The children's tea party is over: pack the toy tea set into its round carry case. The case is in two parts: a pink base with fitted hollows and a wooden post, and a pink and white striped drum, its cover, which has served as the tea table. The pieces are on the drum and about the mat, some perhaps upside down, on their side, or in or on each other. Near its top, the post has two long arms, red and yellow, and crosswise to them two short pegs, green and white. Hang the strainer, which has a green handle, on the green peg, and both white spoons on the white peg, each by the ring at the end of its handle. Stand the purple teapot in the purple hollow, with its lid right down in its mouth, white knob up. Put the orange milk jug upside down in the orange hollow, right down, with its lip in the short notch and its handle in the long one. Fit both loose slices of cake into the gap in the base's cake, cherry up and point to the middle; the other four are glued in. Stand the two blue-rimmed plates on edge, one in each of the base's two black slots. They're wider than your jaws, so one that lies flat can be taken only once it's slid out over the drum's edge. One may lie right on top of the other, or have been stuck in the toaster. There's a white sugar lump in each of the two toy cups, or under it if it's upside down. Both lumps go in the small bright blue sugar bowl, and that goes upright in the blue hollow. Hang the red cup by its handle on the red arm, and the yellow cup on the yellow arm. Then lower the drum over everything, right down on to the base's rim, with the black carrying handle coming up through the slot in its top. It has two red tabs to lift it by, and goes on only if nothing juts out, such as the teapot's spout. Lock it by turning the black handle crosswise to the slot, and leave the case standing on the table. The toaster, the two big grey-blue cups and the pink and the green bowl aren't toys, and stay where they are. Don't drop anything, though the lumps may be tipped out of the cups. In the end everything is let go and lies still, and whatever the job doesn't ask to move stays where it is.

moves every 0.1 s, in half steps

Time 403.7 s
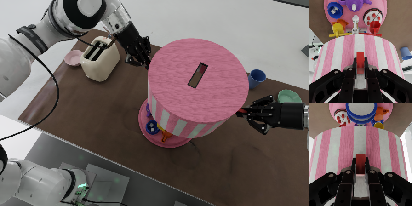C565 R571633305433566535452499412016e580578168 L496629351551581472549499587016e401581266

R401480539504504505490 L389506512
R421496533504502505490 L405522505
R438510529504502505490 L422536499
R463528521504502505490 L448554488
R481540516505500507490 L464564484
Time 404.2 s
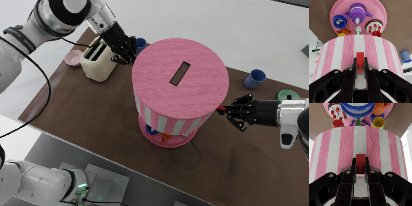C565 R559637308434566536451499413016e578578168 L484634355551581471550499587016e399580266

R490546519505500507490 L472570483
R495550521507500506490 L476574484501494502490
R496554523507500506490 L477578485501494502490
R495556526507498506490 L476580488501494502490
R496558527507498506490 L474582489501492502490
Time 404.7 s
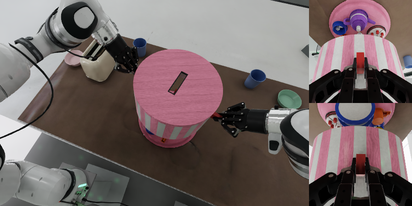C565 R559650306434566536451498413016e579577169 L484646354551581470551500586016e400580266

R497560529506498504490 L475584491501492502490
R497562529508498503490 L475586491501494502490
R497562529506500504490 L477588492501494502490
R497564529506500504490 L478590494501494502490
R497560531506500504490 L481586495
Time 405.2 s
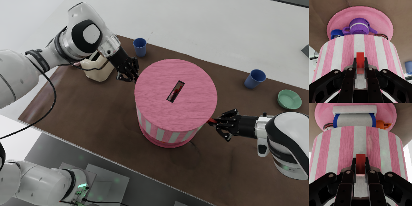C565 R559664306434566536451498413016e580577174 L483661353551581471550499587016e400581266

R499542530506500504490 L481568497
R497534531506500504490 L481558497
R497526531506500504490 L482550498
R497522531506502504490 L482546498
R497520531506502504490 L481544497
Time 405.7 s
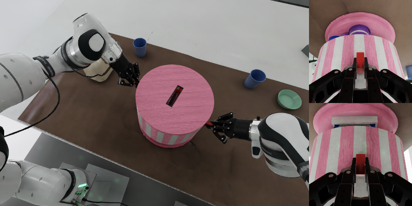C565 R559673306434566535452498413015e580577179 L483669353551581471550500587016e401581268

R499516530506502504490 L481540497
R499512530506500504490 L481536497
R499510530508500503490 L481534497
R499510530508502503490 L481534497
R497510531508502503490 L481534497
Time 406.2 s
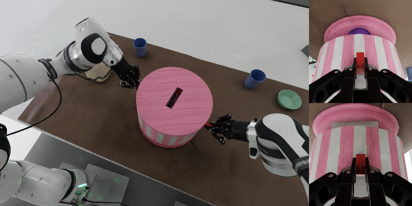C565 R559677306434566535451498413016e581577181 L483673353551581471550499587016e401581269

R497506529506502504490 L481530497
R499498530506500504490 L481524497
R499494530506500504490 L481518497
R499492530508500503490 L481516497
R499490530508500503490 L482514498
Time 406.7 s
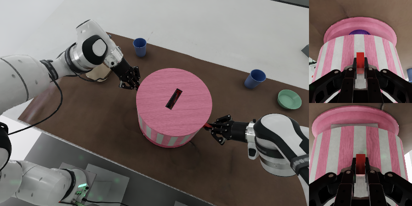C565 R559678306434566535451498413016e581577182 L483675353551581471550499587016e401581269

R499490530508500503490 L482514498
R499488530506500504490 L481510497
R500484528506500504490 L483506496
R502484523 L487502494
R504488516 L492498490
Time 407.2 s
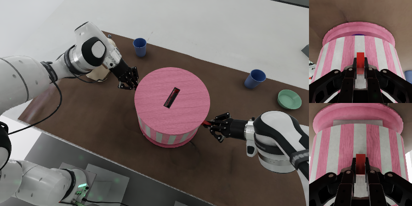C565 R558678309432564537452500412015e581577184 L481677354552581473547499588016e401581269

R506494509 L497496488
R508498503 L500494485
R508500503 L501496487
R508500503 L503496486
R508500503 L502498488
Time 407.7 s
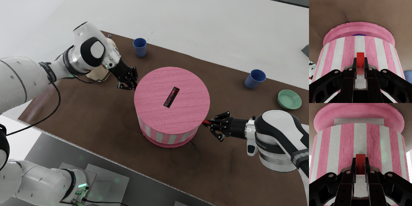C565 R558677310432563537452500412015e581577185 L481677354552581473547499588016e401581268

R505500502 L503500490
L502500493
L500500494
L500500496
hold
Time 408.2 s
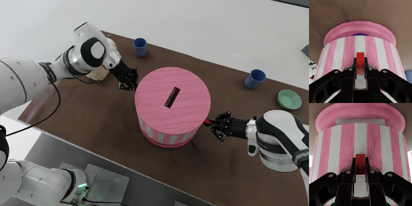C565 R559677310432563538452500412015e581577185 L481677353551581473547499588016e401581268

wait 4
R496502501501500497490 L501502502502502499490
R498502501 L501504504
R499504503 L501504504
R499506503 L501506504
R498506501 L501506504
R498508501 L501508504
R498508501 L501510504
R498510501 L501510504
R499512503 L501512504
R499512503 L501514504
R499516503 L502518506
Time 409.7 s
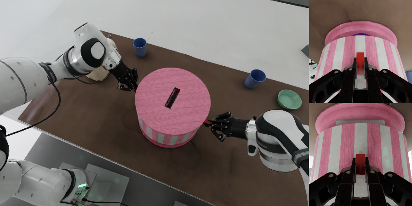C565 R559678310432563537451499413015e582577185 L481677352551581472548500588016e401581268

R499520503 L502522506
R499524503 L503526507
R499526503 L504530509
R499526503 L506532510
R498526501505500496490 L506534510
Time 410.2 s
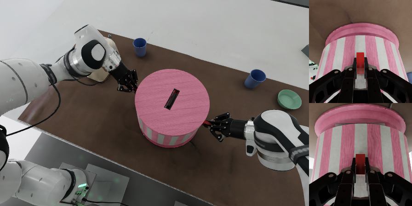C565 R559681310432563537451499413015e582577187 L480679352551582472548501588016e401581268

R500526500505500496490 L509534512
R500526500505500496490 L509534512
R499524498 L511536513
R499524498 L511536513
R499524496 L511536513
